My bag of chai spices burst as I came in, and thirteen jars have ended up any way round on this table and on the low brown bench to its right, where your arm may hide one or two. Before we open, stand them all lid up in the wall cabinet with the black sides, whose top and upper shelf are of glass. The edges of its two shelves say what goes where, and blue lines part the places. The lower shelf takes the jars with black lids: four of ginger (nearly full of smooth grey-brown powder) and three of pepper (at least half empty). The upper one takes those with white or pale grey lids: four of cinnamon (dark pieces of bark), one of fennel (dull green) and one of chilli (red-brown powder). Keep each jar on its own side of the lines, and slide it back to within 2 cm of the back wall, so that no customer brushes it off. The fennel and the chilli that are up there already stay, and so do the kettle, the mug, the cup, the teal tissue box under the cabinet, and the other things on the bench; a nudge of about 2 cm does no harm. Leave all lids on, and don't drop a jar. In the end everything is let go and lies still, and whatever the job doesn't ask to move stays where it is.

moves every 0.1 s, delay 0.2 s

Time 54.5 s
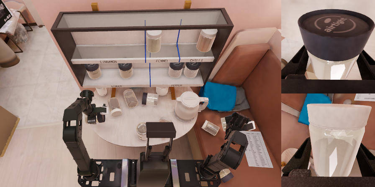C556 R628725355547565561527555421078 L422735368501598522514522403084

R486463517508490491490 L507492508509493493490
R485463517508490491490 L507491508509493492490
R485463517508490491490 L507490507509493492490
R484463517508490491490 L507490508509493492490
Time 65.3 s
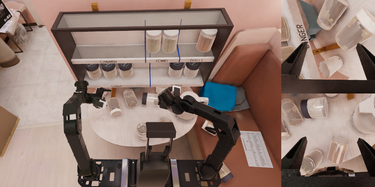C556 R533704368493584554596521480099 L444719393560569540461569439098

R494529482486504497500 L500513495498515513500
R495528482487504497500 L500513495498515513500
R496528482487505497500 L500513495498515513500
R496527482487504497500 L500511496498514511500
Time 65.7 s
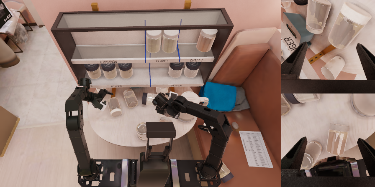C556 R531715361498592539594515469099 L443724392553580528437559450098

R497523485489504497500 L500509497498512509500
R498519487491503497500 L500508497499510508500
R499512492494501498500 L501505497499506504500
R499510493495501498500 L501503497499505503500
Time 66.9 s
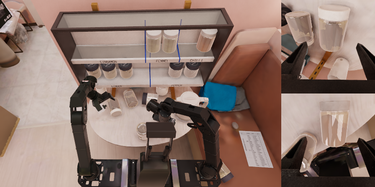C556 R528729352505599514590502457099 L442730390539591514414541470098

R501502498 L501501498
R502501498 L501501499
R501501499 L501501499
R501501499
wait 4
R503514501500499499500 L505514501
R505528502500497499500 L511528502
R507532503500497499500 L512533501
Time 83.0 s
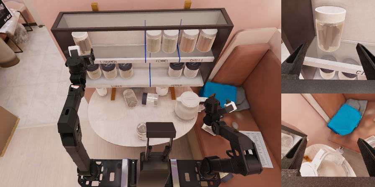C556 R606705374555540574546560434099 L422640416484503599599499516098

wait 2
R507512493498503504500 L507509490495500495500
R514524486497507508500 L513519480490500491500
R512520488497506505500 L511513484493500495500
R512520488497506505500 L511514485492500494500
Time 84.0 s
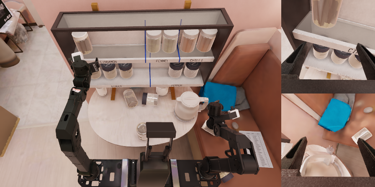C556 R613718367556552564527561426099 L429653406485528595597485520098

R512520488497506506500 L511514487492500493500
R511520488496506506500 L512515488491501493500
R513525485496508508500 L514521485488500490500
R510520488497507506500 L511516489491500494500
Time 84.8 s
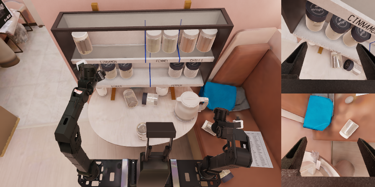C556 R621734357554568550502558419099 L438668395493555583591468528098

R512525484497509509500 L516524486487499490500
R510520486497507507500 L513518490490500494500
R509518487497507506500 L512516491491500494500
R510520487497507507500 L514519489489499492500
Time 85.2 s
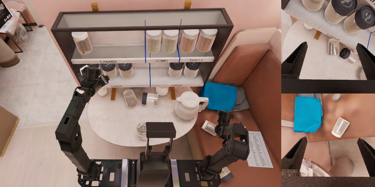C556 R625743351552576540488553416099 L443675390499567575587464534098

R511526483496509509500 L516524486486499491500
R511526481496510509500 L517524486485499491500
R511525482496510509500 L517523486485499491500
R511525482496509509500 L517523486486499491500
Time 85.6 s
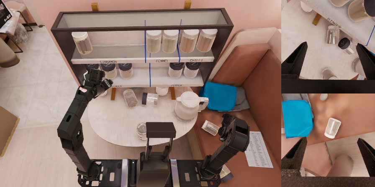C556 R628751346547582532473548416099 L449683384507578562580459543098

R511526482496509509500 L517523486485499491500
R511526482496510509500 L517523485484499491500
R510525482497510509500 L517524486484498492500
R510525482497509509500 L517523486485498492500
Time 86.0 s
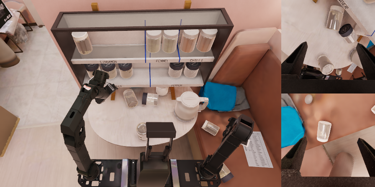C556 R632761339539589522457539418099 L456692378518588545573458553098

R509525482497509509500 L518523485484498492500
R508525481497509509500 L517524484483498492500
R508524482498509508500 L518524484482499492500
R507525482498509508500 L517524484482498492500
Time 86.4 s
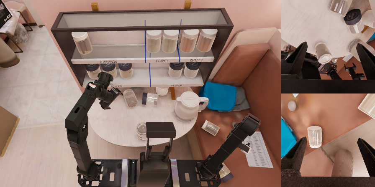C556 R635771332529595513443529423099 L464700372528592526566461564098

R505525481498509508500 L518523485482498492500
R504525481498509507500 L518523484482498492500
R503524481498509507500 L518523484482498492500
R501525480499509507500 L518523484482498492500
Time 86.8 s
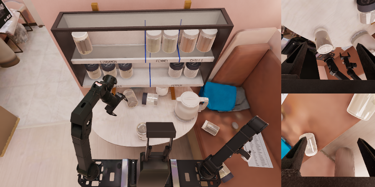C556 R636780324520598507431519430099 L471708365540592505560470575098

R500524480499509507500 L518523485482498492500
R497524479498509507500 L519523485482498492500
R496522481498508506500 L518522486483498492500
R496519484499507505500 L515519488485498493500
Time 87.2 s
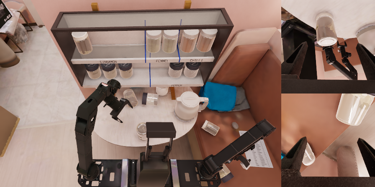C556 R635790316510599503421510439099 L479716358551585484554484583098

R497515488500505504500 L511515491488499495500
R498512490500504503500 L508511494492499497500
R499510491499504502500 L507509496494499498500
R499508493499503502500 L506507497495500498500
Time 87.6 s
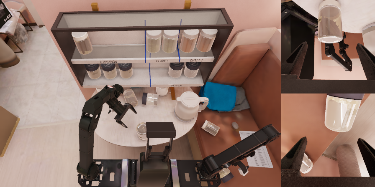C556 R633796311504600501416504446099 L483721354558576471551494586098

R499507495500503501500 L505506498496500498500
R500506495500503501500 L504505498497500498500
R499506495 L504505498497499498500
R499506495500502501500 L504505498496499498500
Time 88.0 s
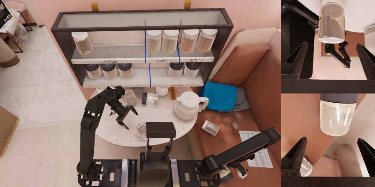C556 R632799308502600500414501449099 L485723352560573467550498586098

R499506495500502501500 L504505499496500498500
R500503497 L502504500
L501503501
hold
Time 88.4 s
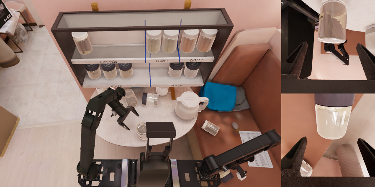C556 R631800306500600499413499451099 L486724352561570464550500587098

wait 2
R503515496500501500500 L509509497
R505529492 L518518493
R502525492 L515515492
R501526495 L514516491
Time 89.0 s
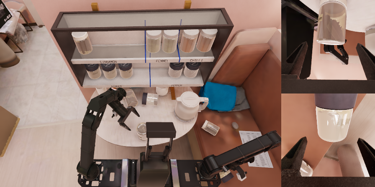C556 R632807305500600499413499452099 L490728350561570464550500587098

R503532497 L518519491
R501529497 L516517490
R499523498 L513516491
R501521500 L513517492
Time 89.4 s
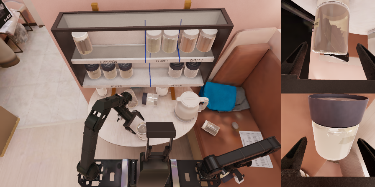C556 R632816303499600499412499452099 L496734347562570464550500586098

R501514501500501499460 L513517492
R499506501500501500460 L512515492
R501501501500500500460 L506509496501500500460
R501500501500500500460 L502504498501500500460
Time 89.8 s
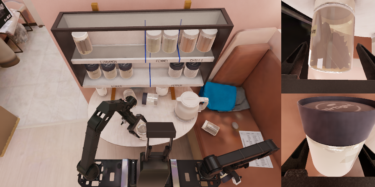C556 R633821303500600499412500453083 L501740345562570464550500587091

R502492501500500500460 L500501500500500500460
R502484501500499500460 L500501500500500501460
R502473501 L500492501501500500460
R500466500 L500484500501500500460
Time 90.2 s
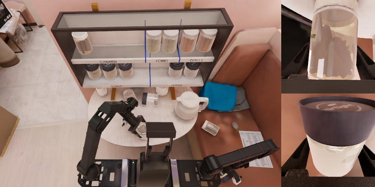C556 R633819303500600500412500452083 L501740344562570464550500587080

R499469499 L500473500
R499474499 L502464502
R498485499 L502471503
R498494500 L501482502
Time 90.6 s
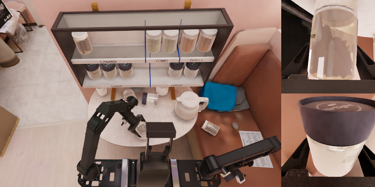C556 R634808304501600500412500452083 L501733344561571464550502587080

R498499500 L501489501
R498499500 L501490501
R498499499 L501489502
R499499499 L500491501
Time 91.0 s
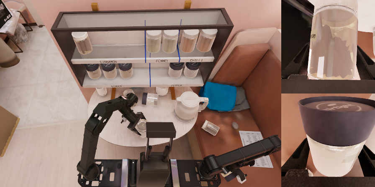C556 R634807304501600500412500452083 L501728344561571464550501587080

L500493501
L501496501
L501497501
L501497501
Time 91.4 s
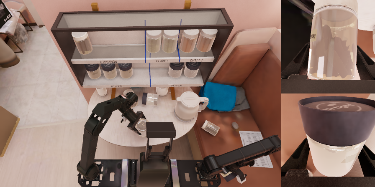C556 R633807303500600499412500452083 L501727344561571464550501587080

L500497501
L500497501
L501498501
hold
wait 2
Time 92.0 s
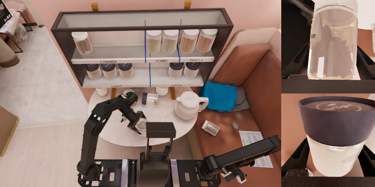C556 R633806303500600499412500452083 L501726344561571465550500587080

hold
R503489508501496497490
R507477516502492494490
R508470523504489492490
R507469523504489492490
R505469522503489492490
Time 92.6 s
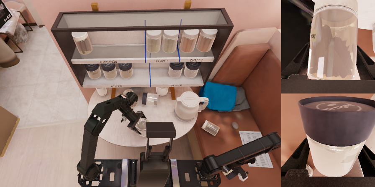C556 R636798309508600503418508444083 L501726344561571465550500587080

R505468523503489491490
R503468523504489491490
R502469522503489491490
R501469521503489491490
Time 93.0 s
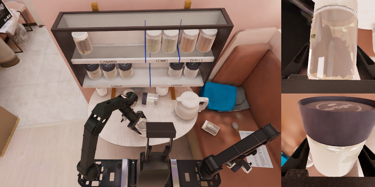C556 R638787317518598509427519434083 L501726344561570465550500587080

R499468522504489490490
R499469521504490490490
R496470521504490490490
R495469521504490490490
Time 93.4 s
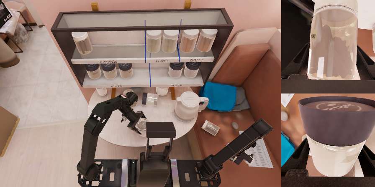C556 R638775325527595517440531426083 L501726344561570465550500587080

R494470519504490490490
R493469519504490489490
R491469519504490489490
R491472518505490490490
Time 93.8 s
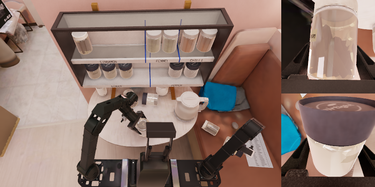C556 R635762333538588527457543421083 L501726344561570465550500587080

R491471517505490489490
R489470517505490488490
R490473516505491490490
R489473516506490490490
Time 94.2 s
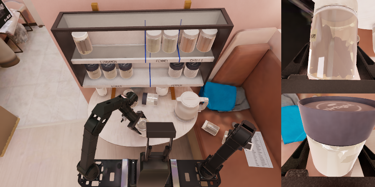C556 R631751339546580538474553419083 L501726344561570465550500587080

R487470517506489488490
R490474516506491490490
R489473516506491490490
R488470516507490488490
